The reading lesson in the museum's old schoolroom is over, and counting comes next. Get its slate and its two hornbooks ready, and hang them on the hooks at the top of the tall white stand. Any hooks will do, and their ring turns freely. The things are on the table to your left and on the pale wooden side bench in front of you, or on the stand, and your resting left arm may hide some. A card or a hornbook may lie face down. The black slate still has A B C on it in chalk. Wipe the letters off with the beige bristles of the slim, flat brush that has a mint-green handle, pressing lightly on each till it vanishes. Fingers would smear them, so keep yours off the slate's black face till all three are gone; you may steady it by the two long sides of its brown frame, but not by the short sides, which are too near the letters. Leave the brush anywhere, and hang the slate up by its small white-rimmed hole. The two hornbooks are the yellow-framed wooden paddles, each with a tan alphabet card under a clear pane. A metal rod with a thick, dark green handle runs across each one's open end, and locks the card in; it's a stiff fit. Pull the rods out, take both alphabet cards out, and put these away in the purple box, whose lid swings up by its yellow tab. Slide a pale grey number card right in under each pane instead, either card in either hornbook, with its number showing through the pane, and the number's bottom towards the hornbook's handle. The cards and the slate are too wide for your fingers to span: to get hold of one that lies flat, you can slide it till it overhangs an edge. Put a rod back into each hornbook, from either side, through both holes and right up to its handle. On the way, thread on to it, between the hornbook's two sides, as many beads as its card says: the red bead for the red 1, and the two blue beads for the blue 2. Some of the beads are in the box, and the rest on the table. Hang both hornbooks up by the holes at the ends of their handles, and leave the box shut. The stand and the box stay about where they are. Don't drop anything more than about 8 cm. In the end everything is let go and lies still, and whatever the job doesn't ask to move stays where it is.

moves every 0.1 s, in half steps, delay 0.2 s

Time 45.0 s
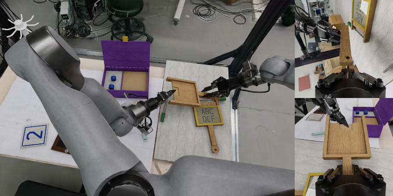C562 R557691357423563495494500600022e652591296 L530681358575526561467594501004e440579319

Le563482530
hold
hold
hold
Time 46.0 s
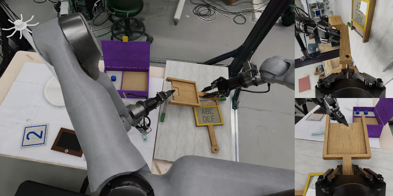C562 R557691357423563495494500600022e652591296 L528681357576526560466594502004e452574325

L451484500e461476469
L450482501e456476465
L439476501
L449482503
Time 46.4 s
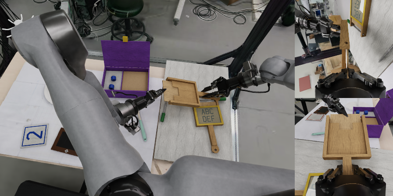C562 R556691357423563495493500600022e652591296 L518677357576526560466594502004e447569320

L447482503
L437478501e461472457
L449484503e459480458
L463470507
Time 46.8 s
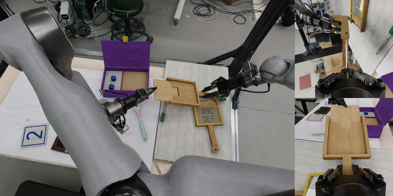C562 R556691357423563495493500600022e652591296 L507673356576526560467594501004e442563315

L469452503
L468458509
L471472514e484470464
L461498532500498504497e476492473
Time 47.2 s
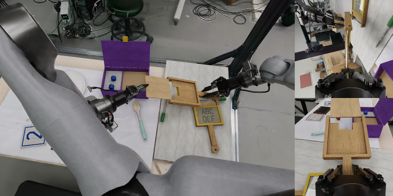C562 R557691357423563495494500600022e652591296 L499666357576526560466594501004e438557308

L452516550501496507497
L452524554501498507497
L452526554500498506498
L451528553501496507497
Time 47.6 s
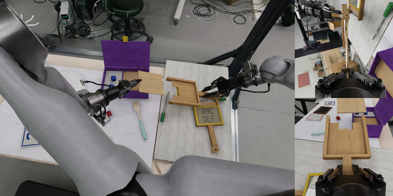C562 R557691357423563495494500600022e652591296 L492666363574529561463593501004e435556305

L451526553501496507497e486526503
L465520538e487520499
L467518539502498505498
L461526545
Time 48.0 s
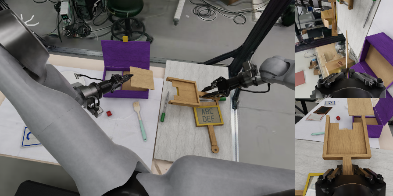C562 R557691357423563495494500600022e652591296 L482672373572532562459591499004e434560306

L451528552500498506498
L467516534
L486526525501502503498
L493540523502506501498
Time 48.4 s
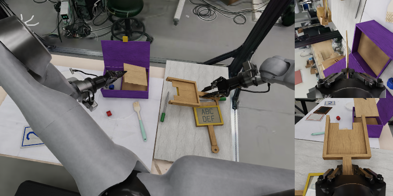C562 R557691357423563495494500600022e652591296 L475676381570535563456590499004e433565308

L493534517
L498528510499504502497
L507528505500506500498
L509526504500506500498
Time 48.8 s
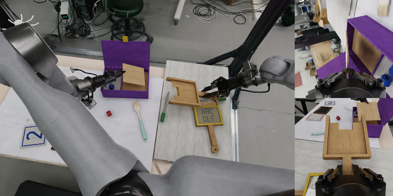C562 R557691357423563495494500600022e652591296 L473683384571535561455589500004e434571312

L506516502
L505510504
L505512504502504501498
L504514501
